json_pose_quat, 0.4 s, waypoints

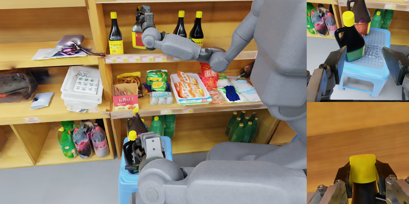R 603 -558 583, 32 -91 25, -94 -33 -1, 31. L 474 249 306, 23 -77 -59, -96 -29 0, 51. Camera 397 704 870, 8 -79 -61, -99 -10 -1
{"right": {"position": [0.603, -0.558, 0.583], "rotation": [0.457, 0.497, -0.355, 0.647], "gripper": 0.031}, "left": {"position": [0.474, 0.249, 0.306], "rotation": [0.270, 0.716, -0.532, 0.363], "gripper": 0.051}}

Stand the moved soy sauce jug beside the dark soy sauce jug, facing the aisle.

{"right": {"position": [0.612, -0.529, 0.587], "rotation": [0.356, 0.540, -0.267, 0.715], "gripper": 0.000}, "left": {"rotation": [0.270, 0.716, -0.532, 0.362], "gripper": 0.052}}
